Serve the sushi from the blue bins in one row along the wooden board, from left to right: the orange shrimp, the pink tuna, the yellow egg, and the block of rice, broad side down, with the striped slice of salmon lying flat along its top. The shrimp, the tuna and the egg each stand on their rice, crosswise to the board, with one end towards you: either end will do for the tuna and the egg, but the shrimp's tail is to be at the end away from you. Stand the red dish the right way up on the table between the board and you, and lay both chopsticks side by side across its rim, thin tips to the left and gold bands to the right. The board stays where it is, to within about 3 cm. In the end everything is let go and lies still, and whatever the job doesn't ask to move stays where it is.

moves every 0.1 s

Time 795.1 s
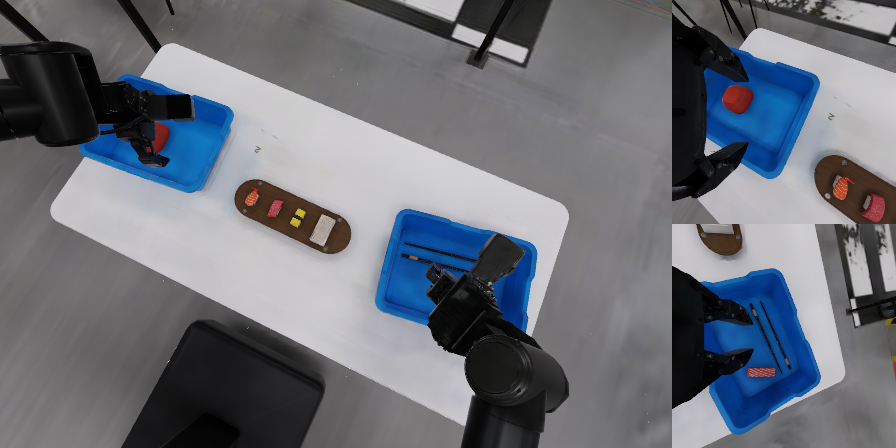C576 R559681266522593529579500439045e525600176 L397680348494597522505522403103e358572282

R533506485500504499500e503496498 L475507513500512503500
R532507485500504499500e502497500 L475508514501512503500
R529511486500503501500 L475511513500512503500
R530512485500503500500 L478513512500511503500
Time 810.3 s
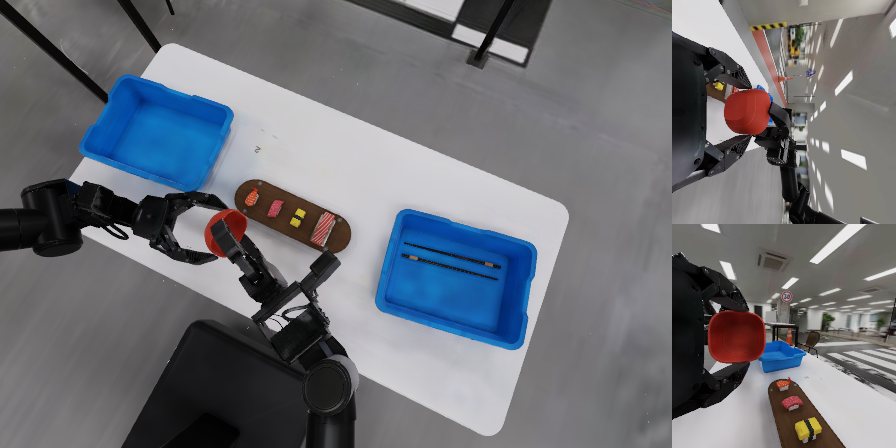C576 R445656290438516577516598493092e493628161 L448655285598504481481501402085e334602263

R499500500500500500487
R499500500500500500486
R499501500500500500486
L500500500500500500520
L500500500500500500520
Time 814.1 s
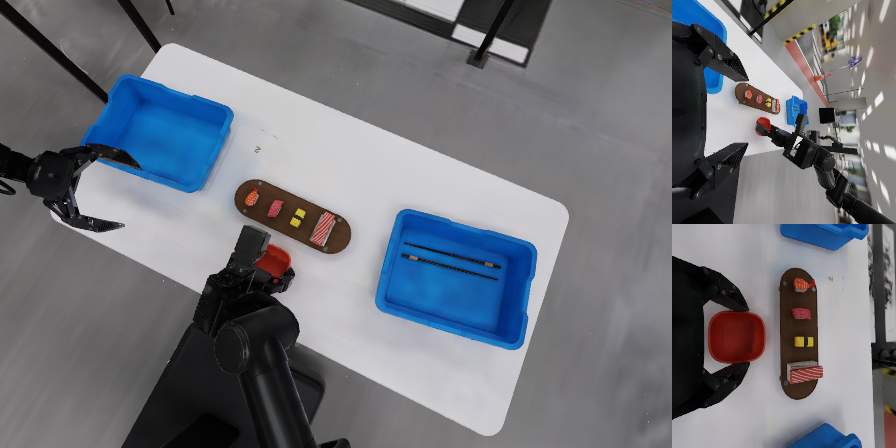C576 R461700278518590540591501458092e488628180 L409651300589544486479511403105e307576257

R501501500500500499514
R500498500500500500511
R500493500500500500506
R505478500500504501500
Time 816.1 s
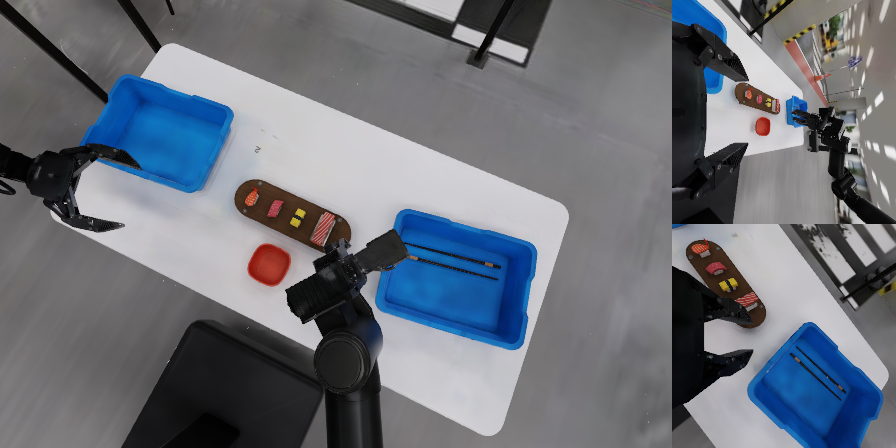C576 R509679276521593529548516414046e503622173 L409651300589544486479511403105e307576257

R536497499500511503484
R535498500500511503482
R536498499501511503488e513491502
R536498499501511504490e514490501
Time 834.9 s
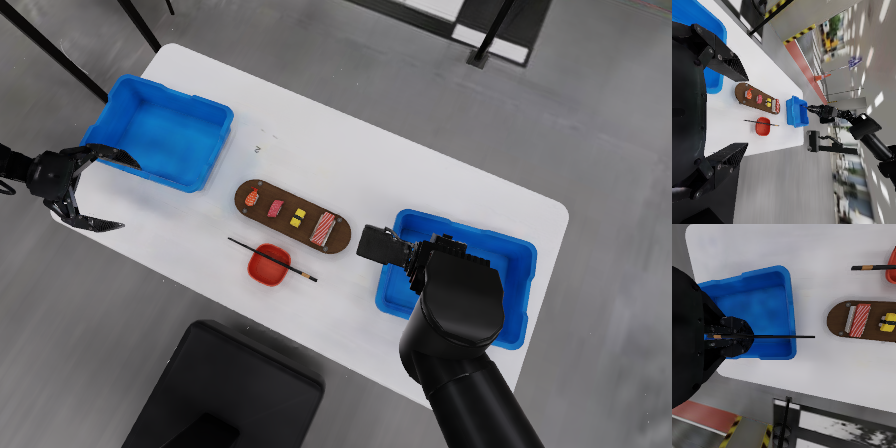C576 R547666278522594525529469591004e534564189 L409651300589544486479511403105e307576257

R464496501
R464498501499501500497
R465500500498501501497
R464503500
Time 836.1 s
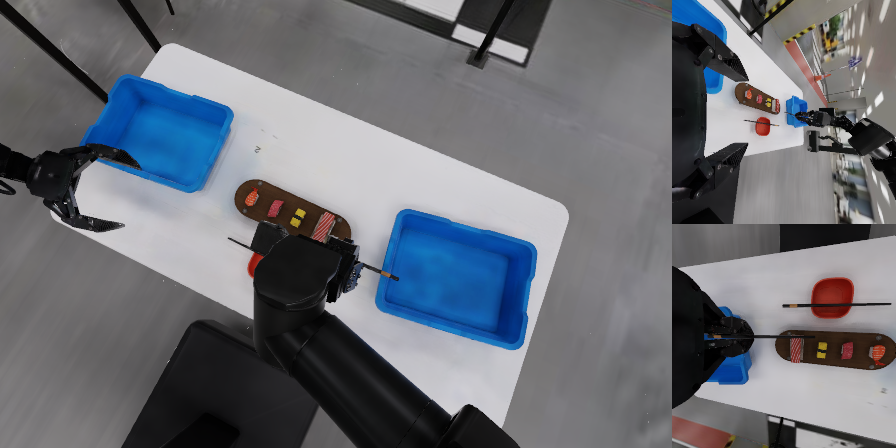C576 R505672275521596516535477591004e524574205 L409651300589544486479511403105e307576257

R466510499
R468510499499501501497
R468510498498502501497
R468510498498502501497
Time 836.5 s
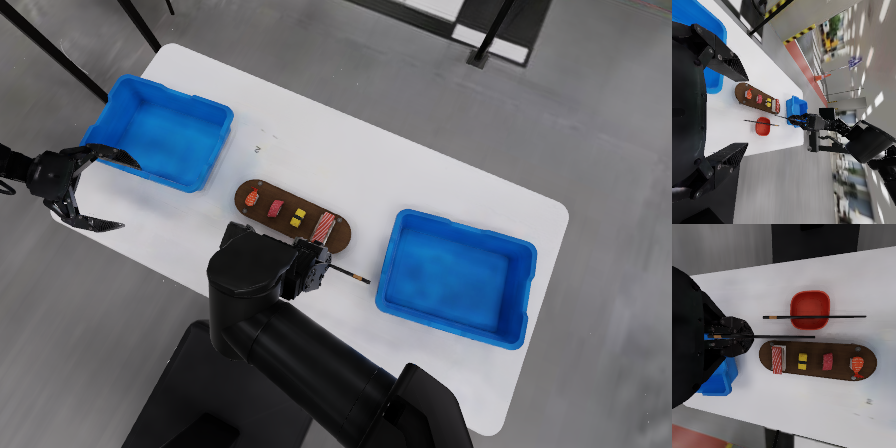C576 R491677273520597513537480591004e516580211 L409651300589544486479511403105e307576257

R468511499498502501497
R469512498
R468512498498502500497
R468513497498502501497
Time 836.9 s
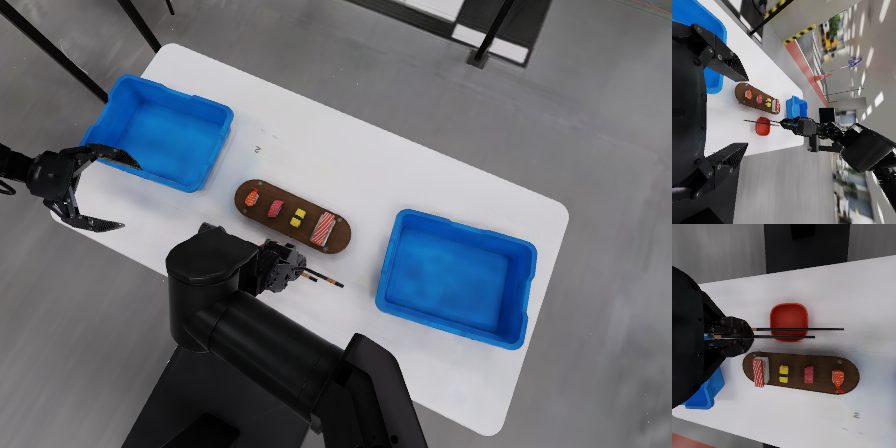C576 R477682272519598510539483591004e507587216 L409651300589544486479511403105e307576257

R469512499498502501497
R483507499e485504508
R485506500
R487506502
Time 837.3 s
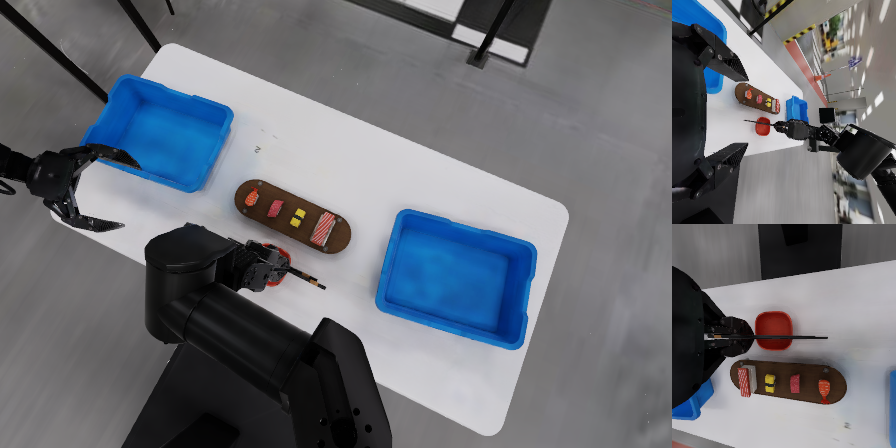C576 R468686272519598508540485590004e500590219 L409651300589544486479511403105e307576257

R483508499499501500497
R491506500
R494506501
R496507501
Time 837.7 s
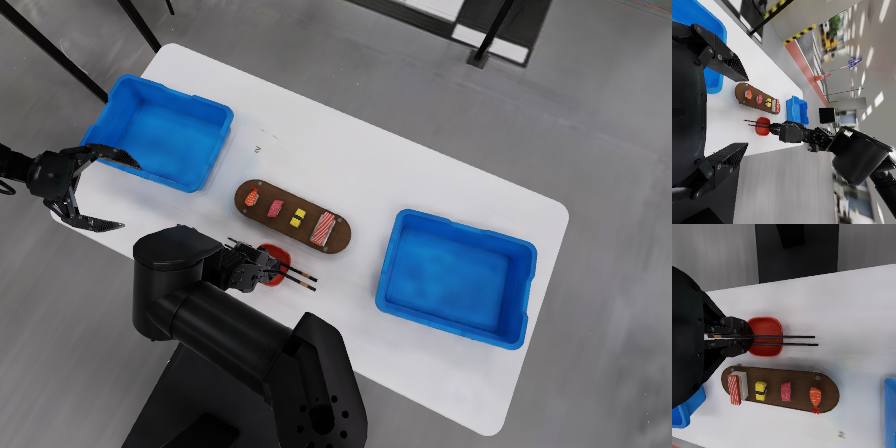C576 R464688271519598507541486590004e496593220 L409651300589544486479511403105e307576257

R496506500e494499504
R497505501e495497504
R498503504500501500497
R497504502
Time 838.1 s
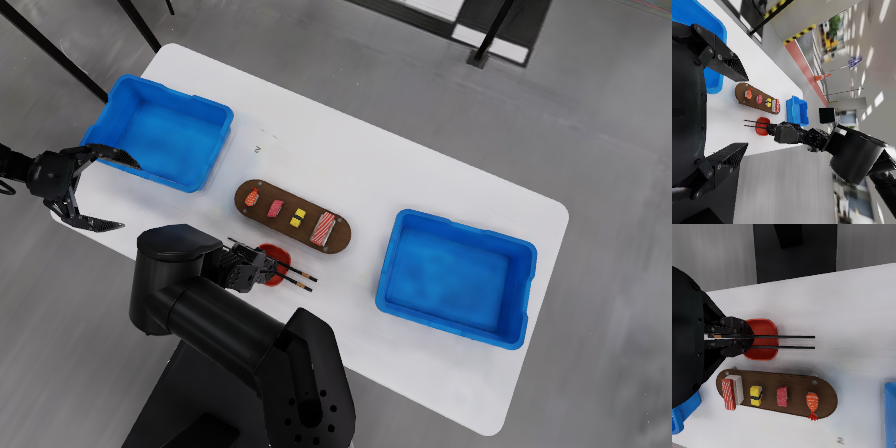C576 R462691271518598507541486590004e493593221 L409651300589544486479511403105e307576257

R497505501
R497504500
R500502501
R501500502
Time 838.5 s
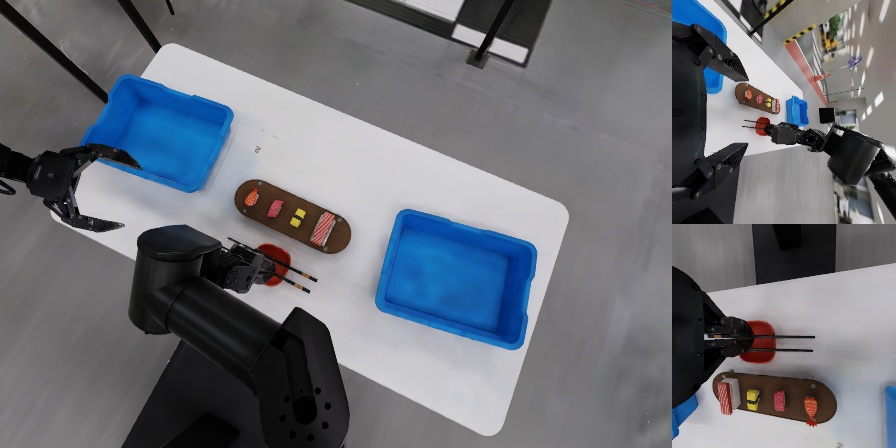C576 R460693271518598506542487590004e492594221 L409651300589544486479511403105e307576257

R501499502
R501499502
R501499502
R501499502
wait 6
R500500500500500500514
R500501500500500500511
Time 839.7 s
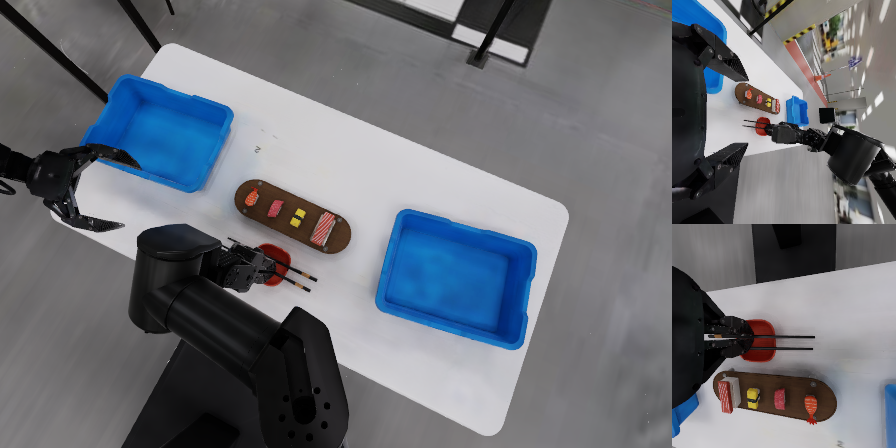C576 R461693271518598506542486590009e492594221 L409651300589544486479511403105e307576257

R500497500500500500508
R500494499
R503484496
R506475493
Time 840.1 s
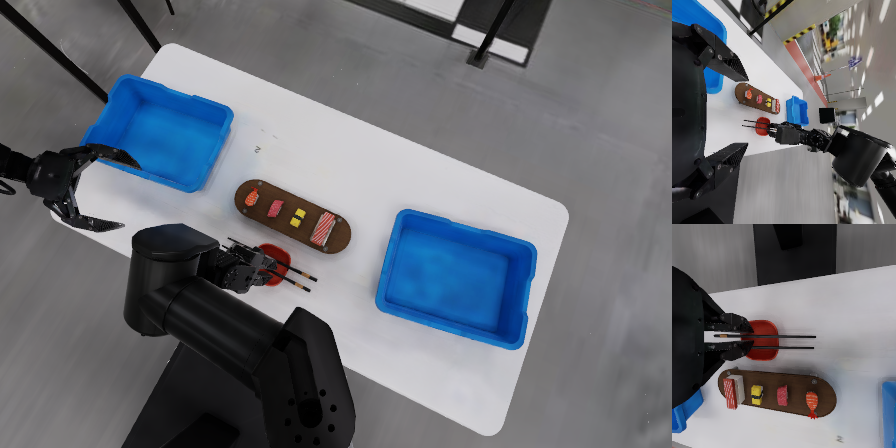C576 R461689270519598506542486590013e494591221 L409651300589544486479511403105e307576257

R507468493500500500540
R508465495501500500540
R511463497501500499536
R511464494500500499518
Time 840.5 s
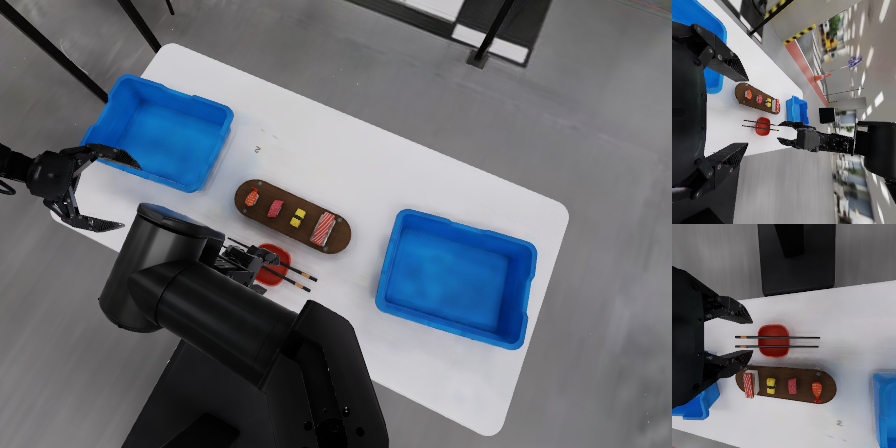C576 R463677267518598506542487590052e499580224 L409651300589544486479511403105e307576257

R508478498501500499509
R505493501
R500501497
R500501497
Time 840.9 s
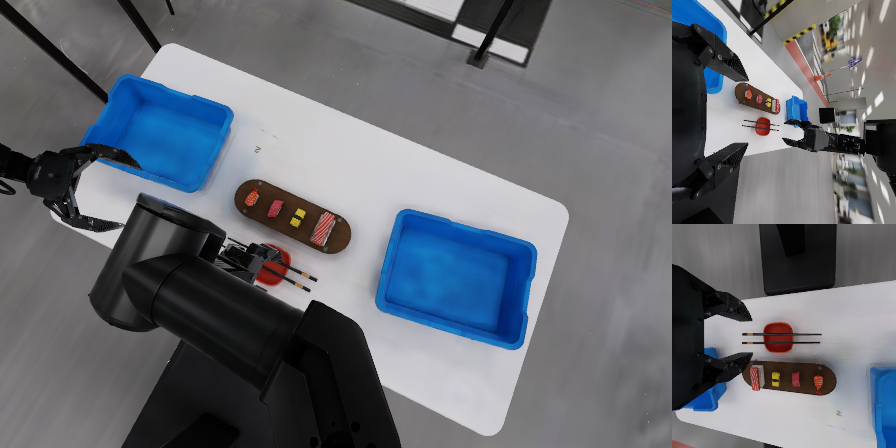C576 R465671267519598507542485590060e501575224 L409651300589544486479511403105e307576257

R500501497
R500501498
hold
hold
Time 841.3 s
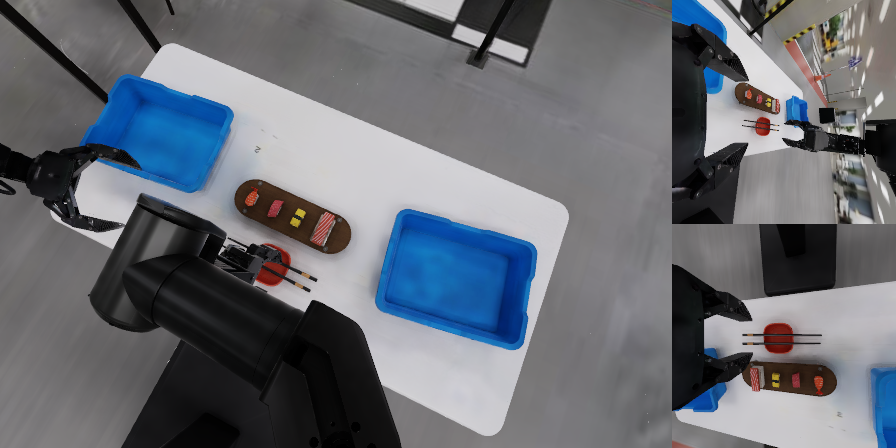C576 R465671266519598507542486590060e501575224 L409651300589544486479511403105e307576257

hold
hold
hold
hold
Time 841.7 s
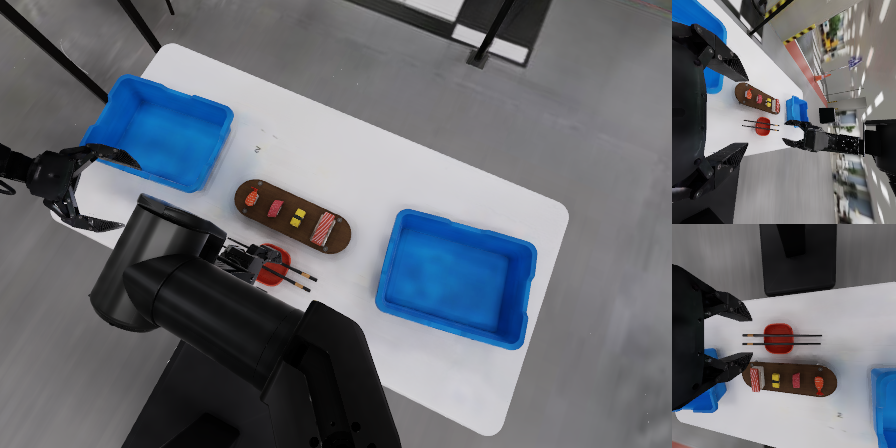C576 R465671266519598507542486590060e501575224 L409651300589544486479511403105e307576257

hold
hold
hold
hold
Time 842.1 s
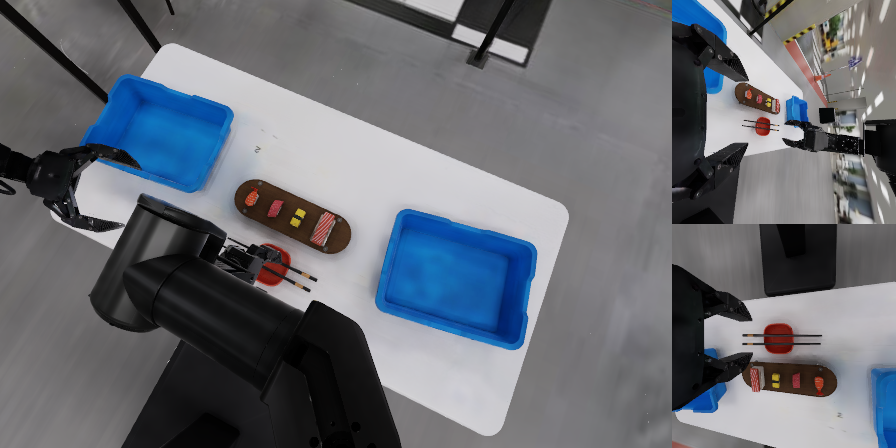C576 R465671266519598507542486590060e501575224 L409651300589544486479511403105e307576257

done
